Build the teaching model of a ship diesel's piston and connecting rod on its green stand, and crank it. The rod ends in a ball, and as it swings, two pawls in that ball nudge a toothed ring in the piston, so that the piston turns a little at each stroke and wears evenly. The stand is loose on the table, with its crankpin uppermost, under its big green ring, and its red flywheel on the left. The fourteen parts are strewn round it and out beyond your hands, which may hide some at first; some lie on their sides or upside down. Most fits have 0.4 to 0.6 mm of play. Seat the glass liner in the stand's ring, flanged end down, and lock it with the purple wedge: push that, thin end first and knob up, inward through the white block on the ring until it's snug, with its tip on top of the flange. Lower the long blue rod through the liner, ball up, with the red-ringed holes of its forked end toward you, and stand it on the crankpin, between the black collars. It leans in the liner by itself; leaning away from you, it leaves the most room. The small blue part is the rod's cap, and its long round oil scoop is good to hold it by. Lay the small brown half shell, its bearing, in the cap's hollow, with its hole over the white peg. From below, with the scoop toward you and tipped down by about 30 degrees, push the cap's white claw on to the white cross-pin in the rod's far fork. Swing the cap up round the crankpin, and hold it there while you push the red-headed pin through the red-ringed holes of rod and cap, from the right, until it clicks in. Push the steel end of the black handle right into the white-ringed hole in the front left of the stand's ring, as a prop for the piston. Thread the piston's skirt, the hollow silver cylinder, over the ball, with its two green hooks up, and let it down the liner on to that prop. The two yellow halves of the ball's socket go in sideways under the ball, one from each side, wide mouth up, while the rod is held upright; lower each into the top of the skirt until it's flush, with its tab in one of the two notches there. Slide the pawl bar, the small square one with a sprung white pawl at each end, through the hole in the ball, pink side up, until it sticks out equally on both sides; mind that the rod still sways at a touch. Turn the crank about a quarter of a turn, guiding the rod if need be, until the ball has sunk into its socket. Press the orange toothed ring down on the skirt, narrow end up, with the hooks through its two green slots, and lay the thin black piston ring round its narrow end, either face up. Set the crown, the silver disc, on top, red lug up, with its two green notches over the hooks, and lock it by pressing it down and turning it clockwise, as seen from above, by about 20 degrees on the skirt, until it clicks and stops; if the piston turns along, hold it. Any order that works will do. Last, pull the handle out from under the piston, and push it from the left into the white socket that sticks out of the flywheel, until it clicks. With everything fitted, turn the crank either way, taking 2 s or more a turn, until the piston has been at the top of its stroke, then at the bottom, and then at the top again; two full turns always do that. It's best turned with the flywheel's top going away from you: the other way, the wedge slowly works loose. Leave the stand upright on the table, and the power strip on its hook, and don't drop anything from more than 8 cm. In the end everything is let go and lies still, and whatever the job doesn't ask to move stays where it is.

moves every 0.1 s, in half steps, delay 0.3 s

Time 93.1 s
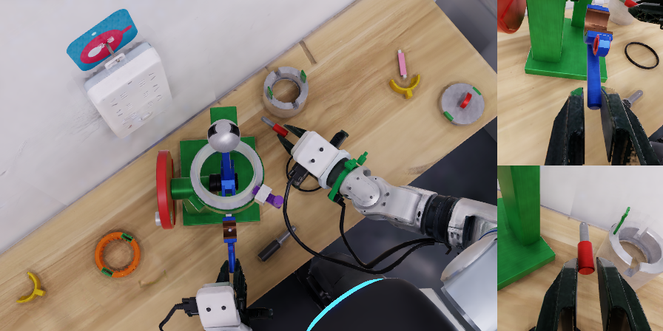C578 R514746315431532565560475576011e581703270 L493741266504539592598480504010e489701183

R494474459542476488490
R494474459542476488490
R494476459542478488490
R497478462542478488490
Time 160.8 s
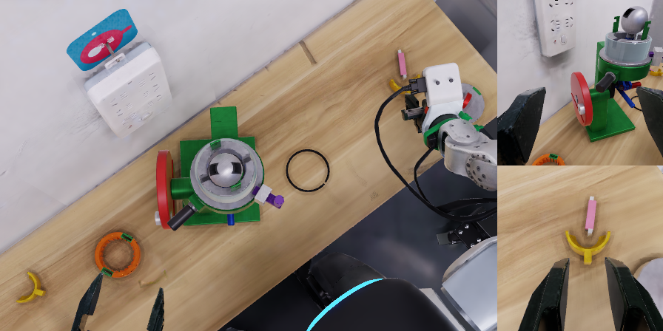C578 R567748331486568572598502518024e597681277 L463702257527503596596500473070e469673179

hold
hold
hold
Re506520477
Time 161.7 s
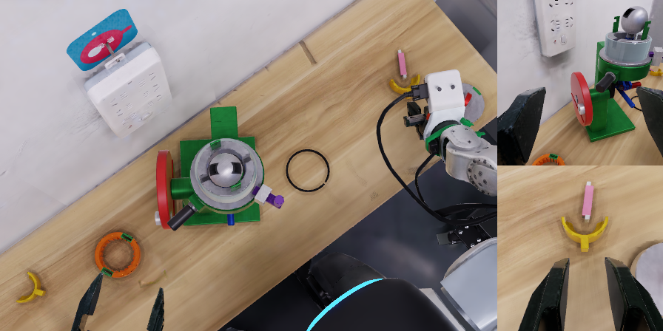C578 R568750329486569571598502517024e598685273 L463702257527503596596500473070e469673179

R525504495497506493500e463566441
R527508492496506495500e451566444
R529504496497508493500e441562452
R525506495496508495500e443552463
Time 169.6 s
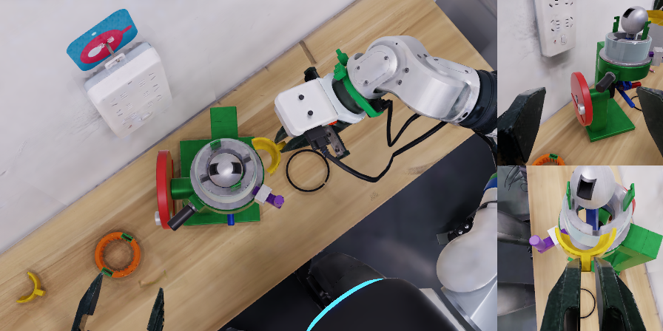C578 R511695297436569466455502589007e579671297 L463702257527503596596500473070e469673179

R486498510505504503493
R489496512505504503493
R494494513503504502494
R495492514
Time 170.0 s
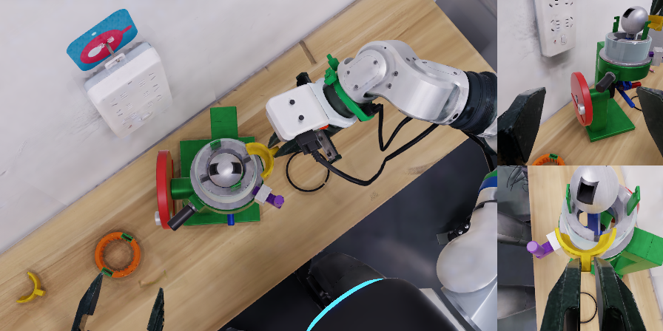C578 R509696296436569466455503589007e577672297 L463702257527503596596500473070e469673179

R495492514
R495492514503506502493
R496494509
R495494507
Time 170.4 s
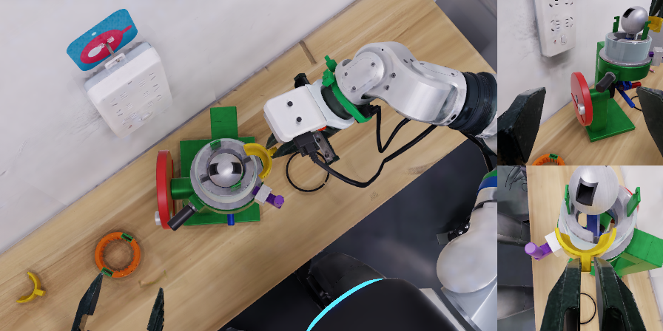C578 R508697296436569466455502589007e577673297 L463702257527503596596500473070e469673179

R498496503
hold
hold
hold
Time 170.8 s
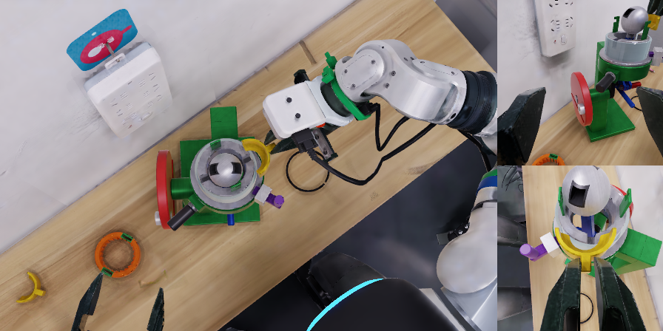C578 R508696297435569468456501590007e576673297 L463702257527503596596500473070e469673179

hold
R492508497501502503493
R485514494499504504493
R479512488499504504494
R477506487
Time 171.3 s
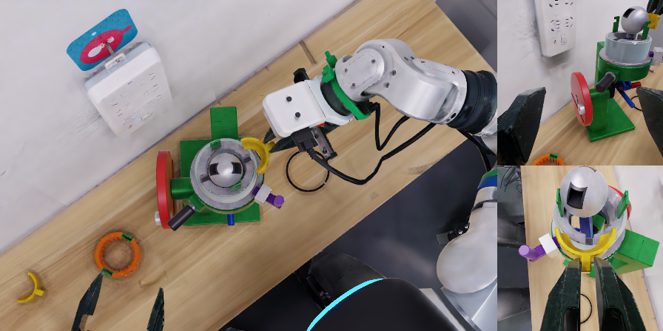C578 R508696298434569469457500590007e576673298 L463702257527503596596500473070e469673179

R484502489
R486500493
R486502493
R486502493
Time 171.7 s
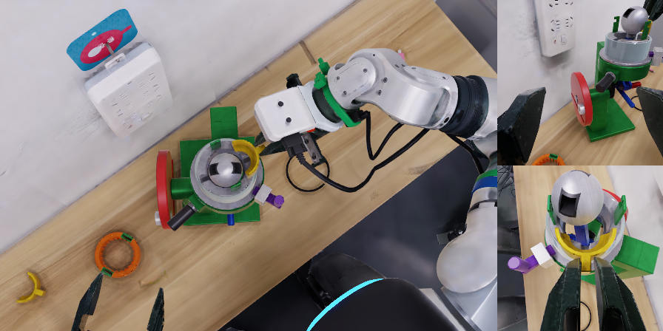C578 R504698297432567471460499592007e574675298 L463702257527503596596500473070e469673179

R486502495
R485502497
R487502498
R493502500
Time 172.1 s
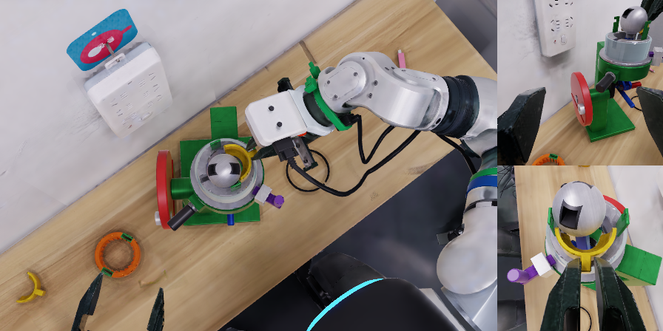C578 R502698296432567470459500591007e572676298 L463702257527503596596500473070e469673179

hold
hold
hold
hold
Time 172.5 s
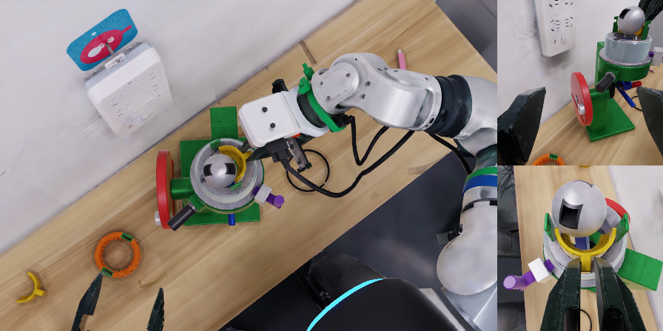C578 R501698296433567470459500591007e570676299 L463702257527503596596500473070e469673179

hold
hold
hold
hold
R500502500
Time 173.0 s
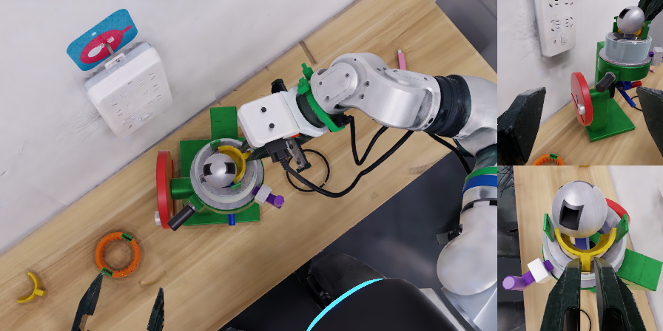C578 R500698295433567470459500591007e570676299 L463702257527503596596500473070e469673179

R500504500
R499508502
R500512500
R500514500
R503516499
R504518501
R504520501
R502516501
